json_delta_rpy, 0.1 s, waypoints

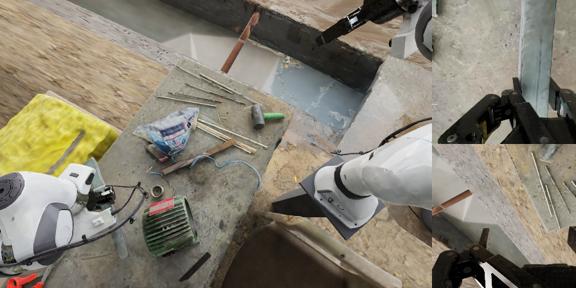R 346 -486 376, 44 -1 -90, 0 100 -1, 88. L 394 273 65, 0 0 -100, 8 100 0, 33. Camera 153 -4 756, 28 -19 -94, -56 -83 0

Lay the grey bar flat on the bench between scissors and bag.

{"left": {"position": {"x": 0.0, "y": 0.0, "z": -28.0}, "rotation": {"roll": 0.0, "pitch": 0.0, "yaw": 3.9}, "grip": 0.00}}
